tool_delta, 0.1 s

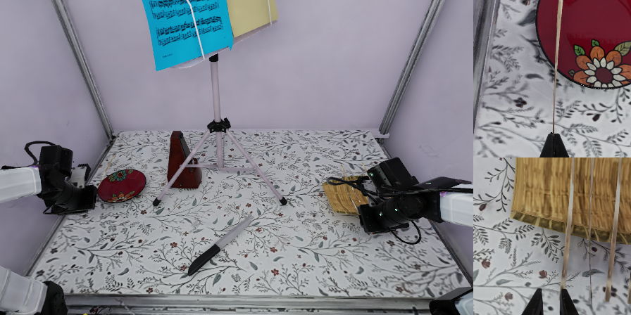R 334 590 420, -3 91 42, 99 -2 12, 13. L -435 597 490, -6 90 43, 99 0 14, 1. Camera 663, -1 65 76, 100 2 0

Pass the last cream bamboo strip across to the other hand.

R503476487510499487499 L470515470495498512499
